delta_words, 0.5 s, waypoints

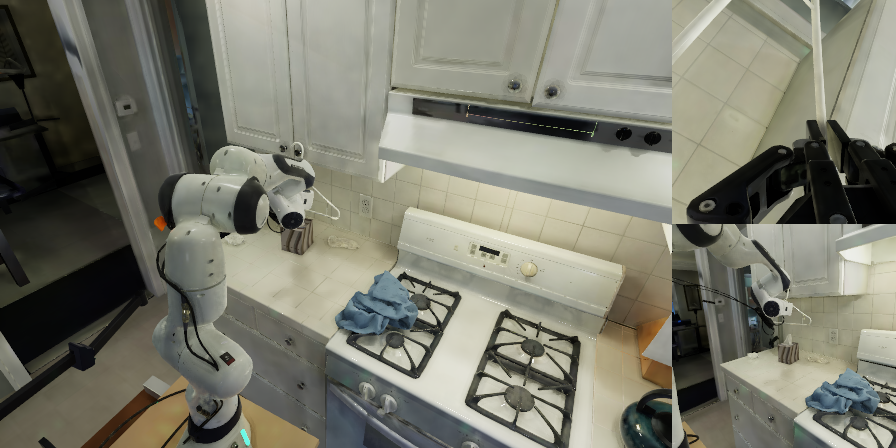R -199 568 1290, -18 -1 98, -54 -84 -11, 7. Camera 980, 0 52 86, 100 0 0

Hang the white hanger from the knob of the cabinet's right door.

R right 18 down 10 away 45 tipaway 2 ccw 1 tipright 2 close 7
